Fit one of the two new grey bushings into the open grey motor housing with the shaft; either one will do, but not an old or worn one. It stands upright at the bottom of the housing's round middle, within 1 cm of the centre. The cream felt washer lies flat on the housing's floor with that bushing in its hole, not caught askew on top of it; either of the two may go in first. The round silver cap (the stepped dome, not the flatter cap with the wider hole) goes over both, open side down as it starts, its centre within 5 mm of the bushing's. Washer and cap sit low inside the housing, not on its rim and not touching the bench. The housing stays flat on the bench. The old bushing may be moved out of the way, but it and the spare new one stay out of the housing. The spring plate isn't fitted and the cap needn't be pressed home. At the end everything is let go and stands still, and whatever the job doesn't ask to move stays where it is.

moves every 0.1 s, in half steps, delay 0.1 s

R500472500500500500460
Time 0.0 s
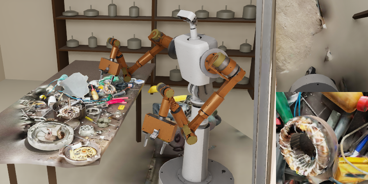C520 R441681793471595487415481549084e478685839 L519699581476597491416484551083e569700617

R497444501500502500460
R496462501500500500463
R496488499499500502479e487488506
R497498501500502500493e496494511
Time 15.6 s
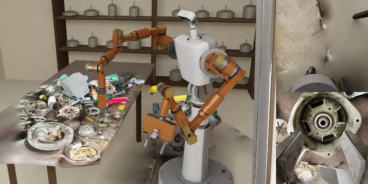C520 R449694672500600500495500600033e467606753 L519699581476597491416484551083e569700617

hold
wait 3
R503502503500498500500e497500503
R506506513500492500500e486502514
R513512524502486501500e475504527
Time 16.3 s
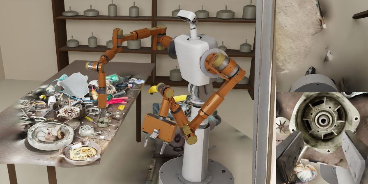C520 R450694673500600500493500600033e466605754 L519699581476597491416484551083e569700617

R516518538502480501500e467506539
R521520548502476501500e460506551
R528520559502474501500e457506559
R534520565500472500500e457506565
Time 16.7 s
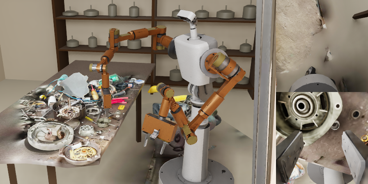C520 R454697682500600501477498597033e460606763 L519699581476597491416484551083e569700617

R537518569500470500500e459508566
R539516569498472499500e464508565
R537514567498476499500e469506561
R533510561501478498500e475504551
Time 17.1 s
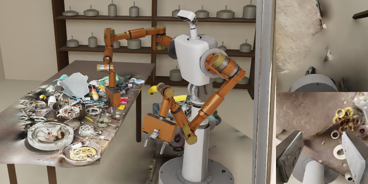C520 R463701696500600501457499590033e452608776 L519699581476597491416484551083e569700617

R525506547501482498500e482502538
R516502527498492499500e489502524
R505500508e496500511
hold
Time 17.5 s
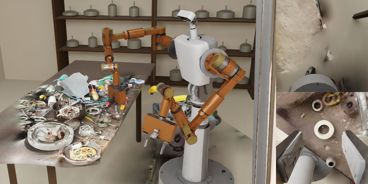C520 R468702704500600500448500585033e448608783 L519699581476597491416484551083e569700617

hold
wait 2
R500512500e501506498
R500530500e501518496
R499534502e501520496
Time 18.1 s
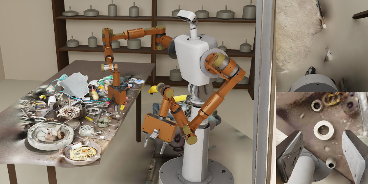C520 R467703704500600500448501585033e448609783 L519699581476597491416484551083e569700617

R501518503e501510498
hold
hold
hold
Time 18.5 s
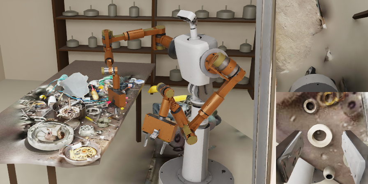C520 R467707705501600500448500585033e448611783 L519699581476597491416484551083e569700617

hold
R501502498
R503504499
R503504499
R503506499
R503506499
R503504499500498500500
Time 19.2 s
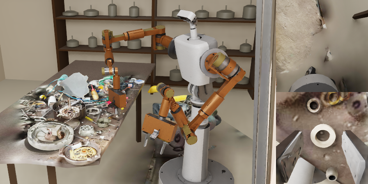C520 R468708704500600500448500585033e448611783 L519699581476597491416484551083e569700617

hold
R501504498
R500506500
R500504500
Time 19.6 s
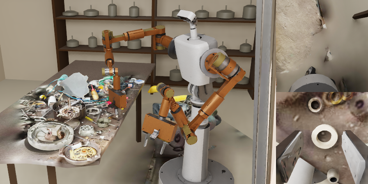C520 R468709704500600500447501585033e448612783 L519699581476597491416484551083e569700617

R500504500
R500506500
R500506500
R500504500
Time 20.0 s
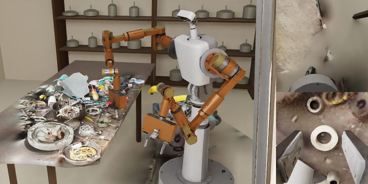C520 R468709704500600500447501585033e448612783 L519699581476597491416484551083e569700617

R500504500
hold
hold
hold
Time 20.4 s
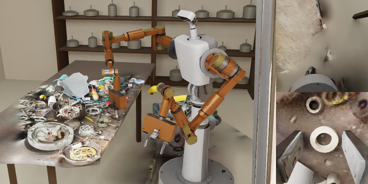C520 R468710704501600500447500585033e449613783 L519699581476597491416484551083e569700617

hold
R500500500500500500495
R500500500500500500495
R500500500500500500495
R500500500500500500495
R500500500500500500495
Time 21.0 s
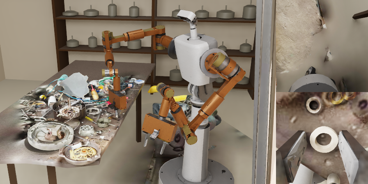C520 R468710704501600500447500585026e449613783 L519699581476597491416484551083e569700617

R500500500500500500495
R500500500500500500495
R500500500502500501495
R500500500500500500495
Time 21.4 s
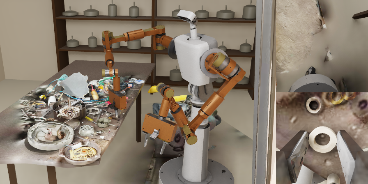C520 R468710704500600500447500585024e449613782 L519699581476597491416484551083e569700617

R500490500500500500507
R500482500
R500440500
R500398500
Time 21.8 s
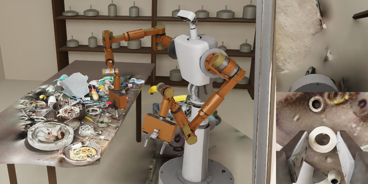C520 R469707704500600500447500585023e449611782 L519699581476597491416484551083e569700617

R497432497
R499484497
hold
hold
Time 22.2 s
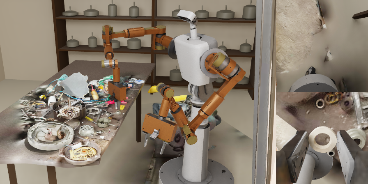C520 R468696704500600500447500585023e448604783 L519699581476597491416484551083e569700617

hold
R496500494500502500500e501500496
R486502480500510500500e505502485
R476506461500520500500e513506469
R468508446500528500500e521508454
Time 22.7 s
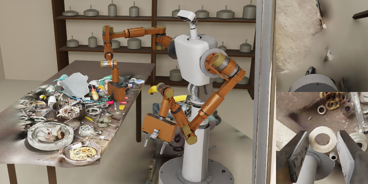C520 R466696701500600500452500588023e449605781 L519699581476597491416484551083e569700617

R463508438500534500500e529508444
R461508433500538500500e533510438
R459508432500540500500e539510433
R461508437500540500500e543510435
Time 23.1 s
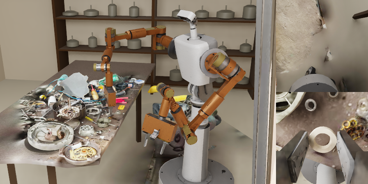C520 R457698688500600500477500597023e455607770 L519699581476597491416484551083e569700617

R465506443500538500500e543510439
R472504454500534500500e541508447
R479502465500530500500e535506457
R486502474500522500500e526506469
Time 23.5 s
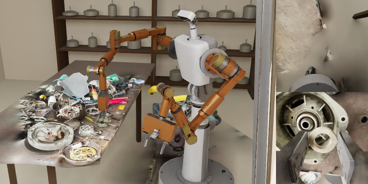C520 R449700677500600500505500600023e463608758 L519699581476597491416484551083e569700617

R492502487500512500500e515504482
R498502495e505500493
hold
hold
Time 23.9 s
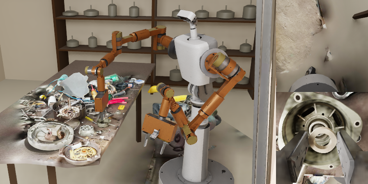C520 R448700674500600500514500599023e467609754 L519699581476597491416484551083e569700617

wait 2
R501504498
R501508498
R503510499
R503510497
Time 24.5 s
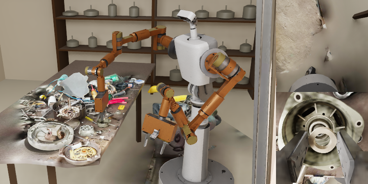C520 R448700674500600500514500599023e467609753 L519699581476597491416484551083e569700617

R501508496
R501506498
R501506498
R501506498
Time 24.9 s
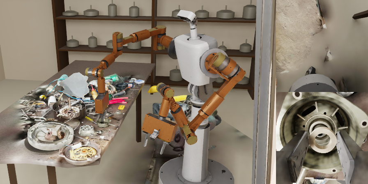C520 R448702673500600500514500599023e468611753 L519699581476597491416484551083e569700617

R501506498
R500506500
R500506500
R501504498
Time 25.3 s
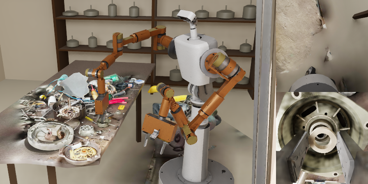C520 R448704673500600500514500599023e468611752 L519699581476597491416484551083e569700617

R503504499
R501504498
R500504500
R503504499
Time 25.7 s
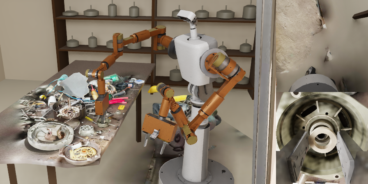C520 R448704673500600500514500599023e469612752 L519699581476597491416484551083e569700617

R501506498
R501506498
hold
hold
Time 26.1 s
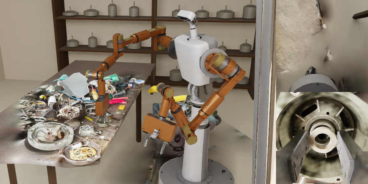C520 R449705673500600500514500599023e469613751 L519699581476597491416484551083e569700617

Re496508505
Re496508505
hold
hold
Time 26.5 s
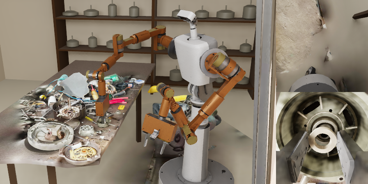C520 R449706672501600500514500599023e469614751 L519699581476597491416484551083e569700617

hold
hold
hold
hold
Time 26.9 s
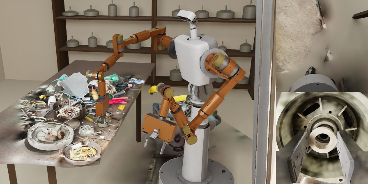C520 R449706672500600500514500599023e469614751 L519699581476597491416484551083e569700617

hold
R497502501
R497502501
R497502501
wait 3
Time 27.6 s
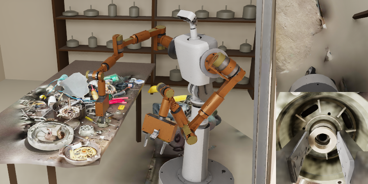C520 R449706672500600500513500599023e469614752 L519699581476597491416484551083e569700617

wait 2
R497500501
R498502499
R500504500
R500506500
R498506499
R500504500
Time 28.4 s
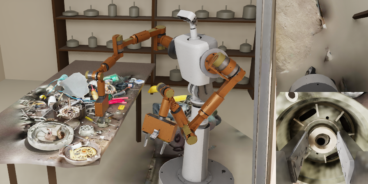C520 R448707673500600500514500599024e469615752 L519699581476597491416484551083e569700617

R500504500
R498506499
R500500500
R500500500
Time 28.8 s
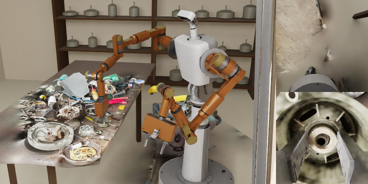C520 R448707673501600500514500599024e469615751 L519699581476597491416484551083e569700617

R497504501
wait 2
R498498499
R500494500
R501494498
R501496496
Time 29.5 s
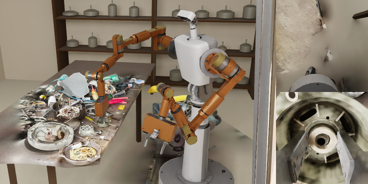C520 R448707673500600500514500599024e469615752 L519699581476597491416484551083e569700617

hold
hold
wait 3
R501500498
R500504500
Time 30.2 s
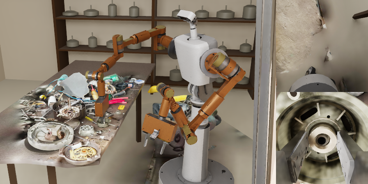C520 R448707673500600500514500599024e469615751 L519699581476597491416484551083e569700617

R502506501
R500504500
R500504500
R501504498
R500504500
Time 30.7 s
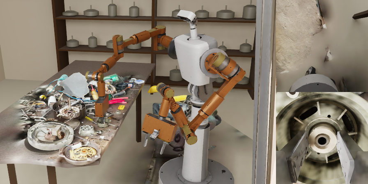C520 R448707673500600500514500599024e469615751 L519699581476597491416484551083e569700617

R500504500
R500506500
R500506500
R498504499
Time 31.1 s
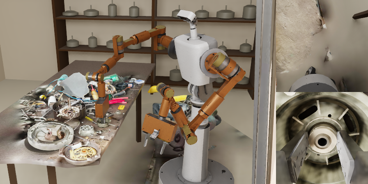C520 R449708672501600500514500599024e470616751 L519699581476597491416484551083e569700617

R498504499
R500504500
R500504500
R500504500
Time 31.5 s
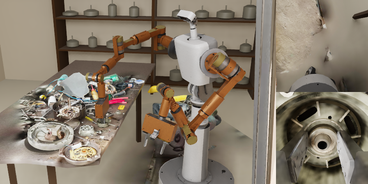C520 R448709672501600500514500599024e470616751 L519699581476597491416484551083e569700617

R500504500
R501506498
R500500500
R500500500
R500502500
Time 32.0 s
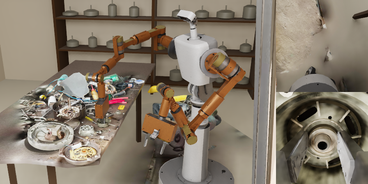C520 R448709672501600500514500599024e470616751 L519699581476597491416484551083e569700617

R500498500
R500496500
hold
hold
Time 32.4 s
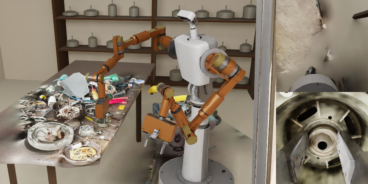C520 R448709672500600500514500599024e470616751 L519699581476597491416484551083e569700617

hold
R500500500500500500514
R500500500500500500506
hold
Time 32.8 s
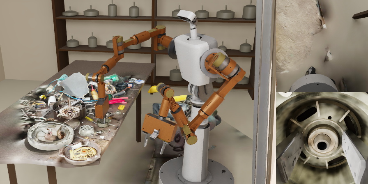C520 R448709672500600500514500599033e470616751 L519699581476597491416484551083e569700617

hold
hold
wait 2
R500490500
R500482500
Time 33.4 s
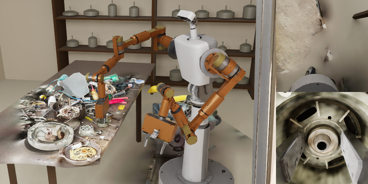C520 R449709672500600500514500599031e470616751 L519699581476597491416484551083e569700617

R500462500
R498444499
R498426499500500500521
R500418500500500500521
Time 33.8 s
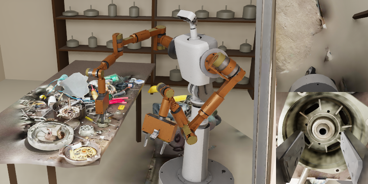C520 R449700672500600500513500599039e468611752 L519699581476597491416484551083e569700617

R498450499
R498488499
hold
hold
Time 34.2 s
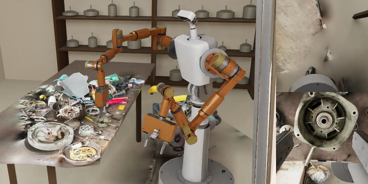C520 R449692672501600500514500599052e467606753 L519699581476597491416484551083e569700617

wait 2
R499502504e497500503
R502506513500496500500e486504514
R506512525502494501500e475508529
R509518539502492501500e466510541
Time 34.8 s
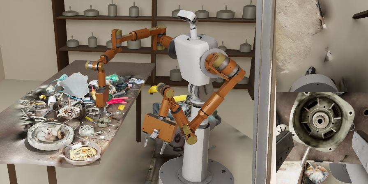C520 R449693674500600501511499599052e465606756 L519699581476597491416484551083e569700617

R513522553502488501500e456512556
R515524563500486500500e453514566
R522526574500486500500e451514576
R528524582500484500500e454514579
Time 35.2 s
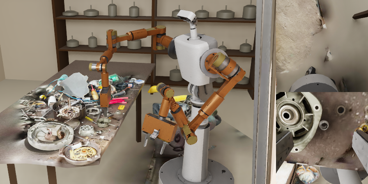C520 R453697686500600501502499600052e456609768 L519699581476597491416484551083e569700617

R531522586500484500500e458514581
R534518587500486500500e464514581
R537516586498486499500e470512578
R537512579498486499500e473508573
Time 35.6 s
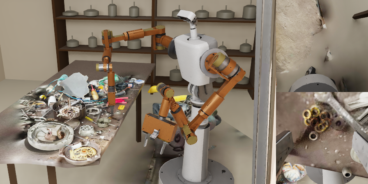C520 R461702705500600501490499600052e448612784 L519699581476597491416484551083e569700617

R531508567498490499500e481508557
R524504551498492499500e488506545
R514502531e493502525
R505502510e497500508
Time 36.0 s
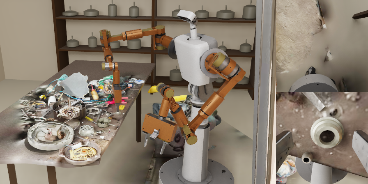C520 R467703717500600500483500599052e444613796 L519699581476597491416484551083e569700617

hold
hold
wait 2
R499512502e501506498
R501534503e503520499
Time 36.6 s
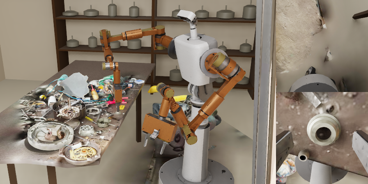C520 R467704718500600500483500599052e444614797 L519699581476597491416484551083e569700617

R503538503e503524499
R501520503e501512498
R499504502
hold
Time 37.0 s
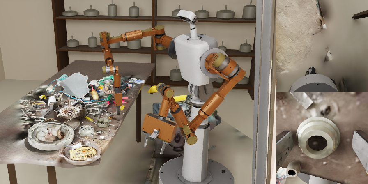C520 R467710719500600500483500599052e444617797 L519699581476597491416484551083e569700617

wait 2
R501496496
R500492494
R499496496500500500495
R501500498500500500495
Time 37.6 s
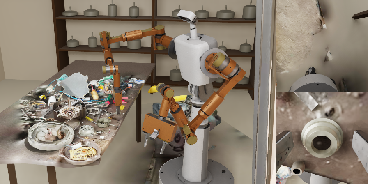C520 R467709718500600499483500599052e444616797 L519699581476597491416484551083e569700617

R502500501500500500495
R500500500500500500495
R500500500500500500495
R500500500500500500495
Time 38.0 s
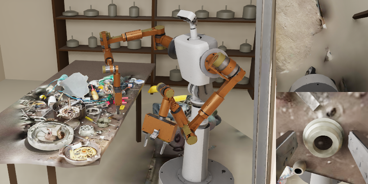C520 R467709718500600499483501599043e444616797 L519699581476597491416484551083e569700617

R500500500501500498495
R500500500500500500495
R500500500500500500495
R500500500500500500495
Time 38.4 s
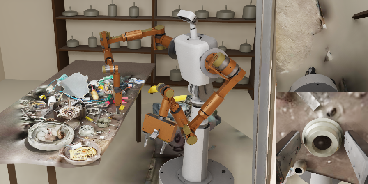C520 R467709718500600499483501599037e444616797 L519699581476597491416484551083e569700617

R500500500500500500495
R500500500500500500495
R500490500500500500507
R500482500
